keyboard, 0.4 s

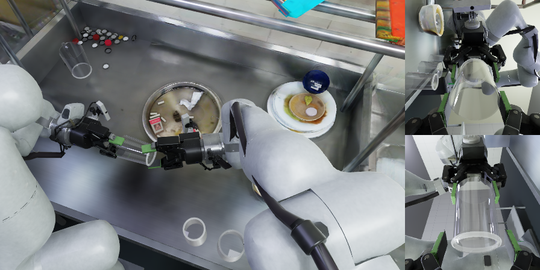R -165 738 403, -99 1 -13, 1 100 0, 86. L -229 741 433, 94 -1 -33, 0 -100 1, 71. Camera 974, 0 84 54, 100 0 0

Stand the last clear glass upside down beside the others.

L> x41
